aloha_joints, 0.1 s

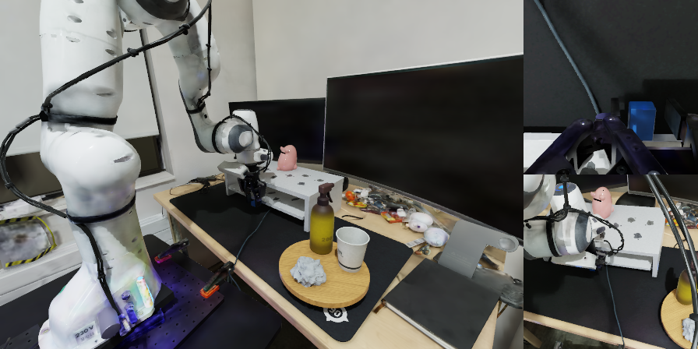R joints -3 13 2 -143 -6 158 14, 478 1 56, 3 -1 -100, 19 98 0, 48. Camera -139 -500 449, 76 56 -33, 58 -81 -5
[-0.048, 0.232, 0.041, -2.497, -0.096, 2.764, 0.249, 0.55]

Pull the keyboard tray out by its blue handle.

[-0.045, 0.276, 0.032, -2.474, -0.109, 2.803, 0.259, 0.50]
